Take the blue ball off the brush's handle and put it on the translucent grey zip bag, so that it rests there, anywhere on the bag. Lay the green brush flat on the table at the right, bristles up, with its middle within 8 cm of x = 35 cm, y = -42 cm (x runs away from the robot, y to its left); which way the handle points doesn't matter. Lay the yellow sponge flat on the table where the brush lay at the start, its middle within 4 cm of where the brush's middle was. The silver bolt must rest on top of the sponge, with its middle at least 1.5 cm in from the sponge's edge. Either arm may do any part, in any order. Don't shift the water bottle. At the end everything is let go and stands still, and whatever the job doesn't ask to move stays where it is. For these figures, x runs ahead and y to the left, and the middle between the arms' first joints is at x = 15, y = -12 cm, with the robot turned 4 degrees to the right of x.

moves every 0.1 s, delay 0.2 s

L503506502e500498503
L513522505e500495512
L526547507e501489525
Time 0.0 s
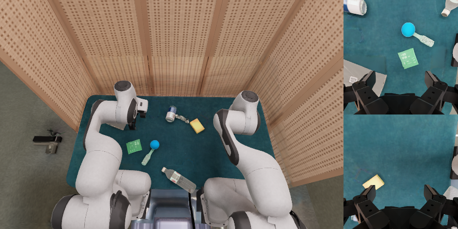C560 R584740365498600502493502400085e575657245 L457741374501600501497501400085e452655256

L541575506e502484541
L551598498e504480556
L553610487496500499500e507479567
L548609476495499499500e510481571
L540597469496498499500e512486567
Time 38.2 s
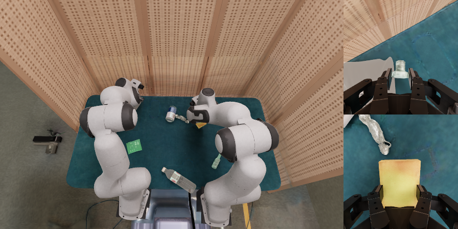C560 R557792405500600500586500552054e573656316 L450792447517594530586500449029e446665339

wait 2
R487500492500501500490
R475500484500503500490
R463500476500504500490
R464500475500505500490
R463499471501505500490
R464497468501506500490
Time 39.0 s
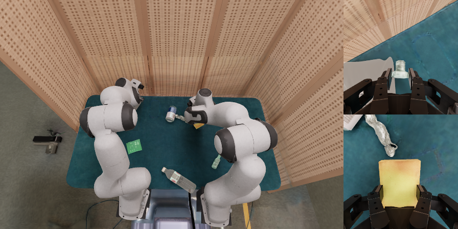C560 R549793402500600499586501551054e571656316 L450792447517594530586500449029e446665339

R463495465501507500490
R470493468501506499490
R469491467502507499490
R469490467502507499490
R466490464502507499490
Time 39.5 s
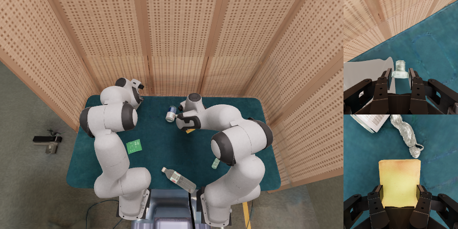C560 R535795395499600498588501547054e568655314 L450792447517594530586500449029e446665339

R473491468502506499490
R472491468502506499490
R472491467502506499490
R469492465502507499490
R475492469502506499490
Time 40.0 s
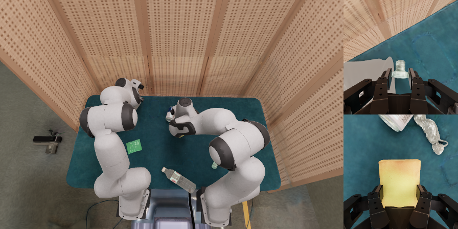C560 R522794387499600498591502542054e565655311 L450792447517594530586500449029e446665339

R474492469502506499490
R473492469502506498490
R469492467502507498490
R475492471502505498490
R474492471502505498490
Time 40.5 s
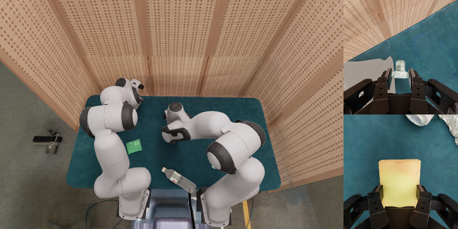C560 R508794378499600498593502536054e562654310 L450792447517594530586500449029e446665339

R474492472503506498490
R470492471503506498490
R475492476503505498490
R473493477503505498490
R471494477503505498490
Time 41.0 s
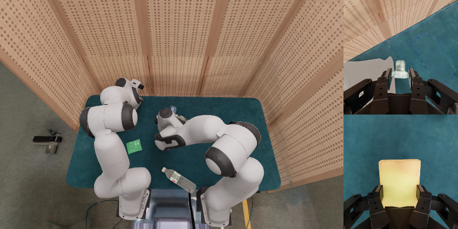C560 R496794368498600497595503531054e559654307 L450792447517594530586500449029e446665339

R468495476503506497490
R474496480503504497490
R473504480502504497490
R472512480501505496490
R469519479501505496490
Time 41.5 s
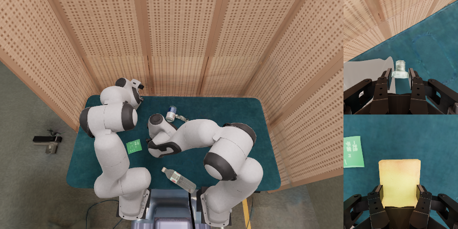C560 R483792359497600499597503526054e555655307 L450792447517594530586500449029e446665339

R475518484501504497490
R482528489502503497490
R489537496502503498490
R494539499503503498490
R497542501502503498490
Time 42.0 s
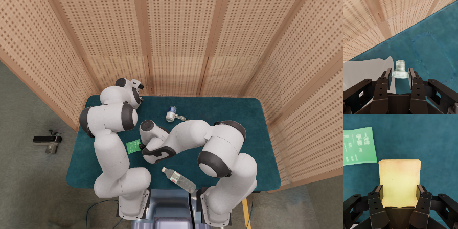C560 R475799353498600498598502522054e550659311 L450792447517594530586500449029e446664339

R498542502502502498490
R498533503503501498490
R498526503503501498490
R498514503503500498490
R498505503503500499490
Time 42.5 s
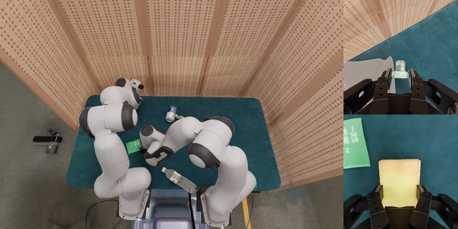C560 R475813352499600497598502520054e544665318 L450792447517594530586500449029e446664339

R498499503504500499531
R499498502504500499531
R500498502504500499531
R501498501504500499522
R501498501503500499510
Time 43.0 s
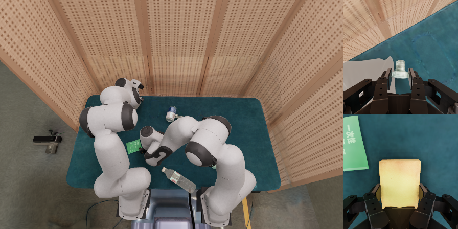C560 R474815353499600497598501520075e542667320 L450792447517594530586500450029e446664339

R501498500
R501498500
R502498500
R502498501
R502498501
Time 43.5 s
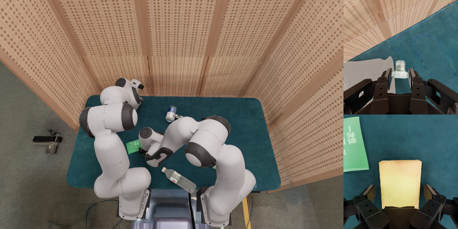C560 R474815353500600500598500520085e542667319 L450792447517594530586500449029e446664339

R501498500
R501498500
R501483499 L504500488500505500490
R501468500 L507500475500511500490
R502458499 L509500466499514500490
R510451499 L509498458499516500490
R518449498 L509497454499517500490
